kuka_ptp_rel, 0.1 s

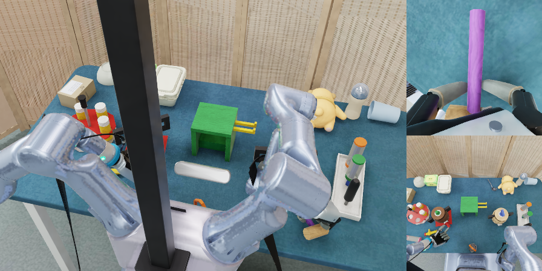R joints 92 -97 -19 -119 51 79 25, 247 -311 38, -2 26 -96, 59 -77 -22, 15, tips 3 79 129, 5 120 136, -7 87 84, -25 86 81, -44 91 80. L joints 3 -96 -73 -118 -62 65 13, 321 184 122, 87 -50 -2, -10 -13 -99, 68, tips -1 51 138, 0 138 146, 11 83 87, 29 84 82, 48 90 80. Camera -438 -171 1050, 67 17 -72, 24 -97 0

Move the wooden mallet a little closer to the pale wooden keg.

R: PTP_REL {A1 1.05, A2 -0.34, A3 2.99, A4 3.51, A5 6.18, A6 -0.41, A7 -2.61}
R: GRIP(0.0)
L: PTP_REL {A1 -2.58, A2 -1.18, A3 0.62, A4 0.45, A5 0.78, A6 1.01, A7 -1.31}
L: GRIP(75.1)
